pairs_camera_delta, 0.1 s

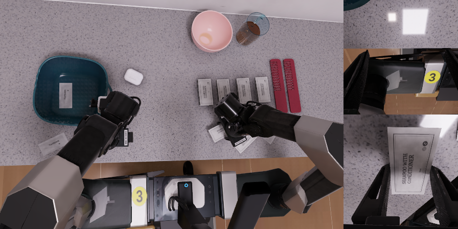R 175 53 857, -18 14 97, 46 89 -5, 46. L -175 68 712, -18 13 97, 98 -1 18, 93. Camera 857, 18 -14 -97

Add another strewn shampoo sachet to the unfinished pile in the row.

R: position x=+4 y=-24 z=+2 rotation rx=+2.0 ry=-1.1 rz=-8.2 grip=-25 | L: position x=+0 y=+0 z=+0 rotation rx=+0.1 ry=+0.0 rz=+0.0 grip=+1
